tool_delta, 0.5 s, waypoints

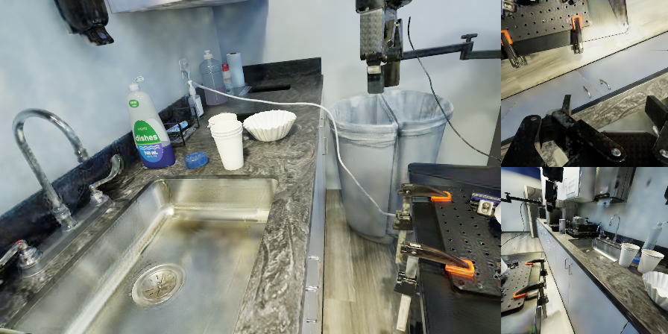R 186 135 439, -2 97 -23, -57 -20 -80, 88. Camera 391, -7 47 88, 99 15 0

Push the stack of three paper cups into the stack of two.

R442485496499496509445
